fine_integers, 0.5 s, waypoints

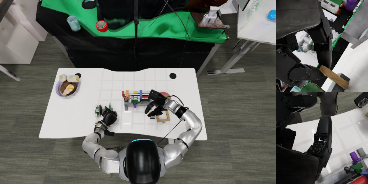R 253 -63 202, -59 76 -27, 67 28 -69, 23, tips -8 72 127, 1 104 125, -44 50 62. L 333 201 47, 74 24 -63, -30 95 1, 6, tips -13 -82 122, -11 -97 122, -52 -47 58. Camera 1 3 1077, 42 -2 -91, -8 -100 -2
25350,-6279,20196,-13906,-12101,-759,2257,-821,7199,12692,67,10424,12515,-4376,5049,6205,33280,20094,4719,-3342,22315,1764,596,-1329,-8193,12243,-1103,-9707,12235,-5159,-4746,5838

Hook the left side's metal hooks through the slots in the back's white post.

25325,-6285,20184,-13910,-12094,-748,2753,-818,7239,12686,80,10373,12501,-4376,5049,6204,33539,20093,4841,-3417,22315,1729,0,-1329,-8193,12243,-1103,-9708,12235,-5159,-4746,5837
